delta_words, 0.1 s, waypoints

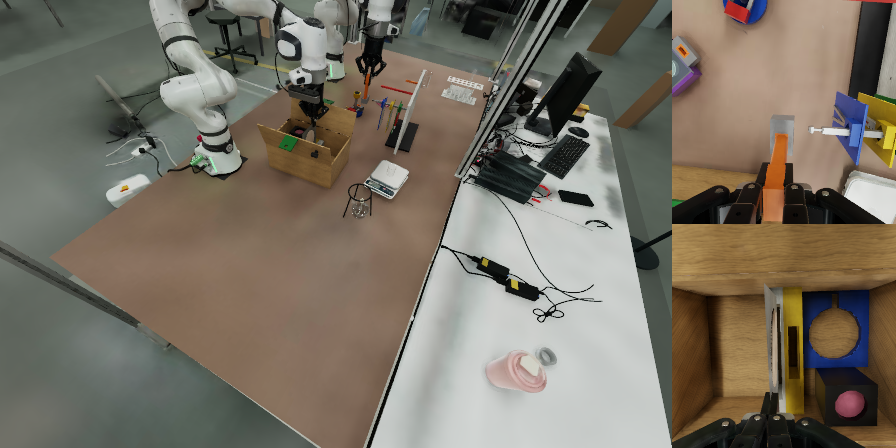R -51 659 1003, 0 100 -2, -91 1 41, 2. L 177 567 1202, -3 100 -9, 95 0 -31, 15. Camera 868, 5 81 59, 100 -7 0

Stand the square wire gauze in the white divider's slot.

R right 13 up 1 away 15 tipaway 1 ccw 1 close 2 L down 2 near 1 cw 1 close 15
